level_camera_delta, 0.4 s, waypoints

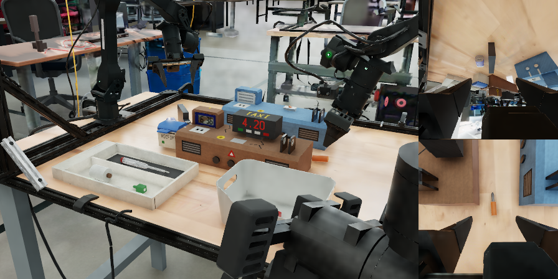R 292 350 861, -30 94 17, 50 0 87, 79. L -97 302 1203, 17 77 -62, 97 0 25, 79. Camera 426, 0 38 92, 100 1 0

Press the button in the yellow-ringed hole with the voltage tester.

R499466500500499500501 L500500500500499500501
